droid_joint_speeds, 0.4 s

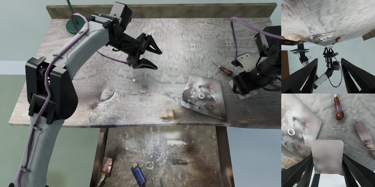R joints 7 113 83 -50 -4 -18, 402 -289 71, 17 8 -98, 42 -91 0, 60. L joints -21 146 136 -58 54 -102, 469 22 138, -9 -83 -55, 95 -24 22, 56. Camera 19 29 672, 50 7 -86, 5 -100 -5

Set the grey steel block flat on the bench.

[-0.08, 0.11, -0.18, 0.28, -0.01, -0.07, 0.78, 0.00, 0.00, 0.00, 0.00, 0.00, 0.00, 0.37]
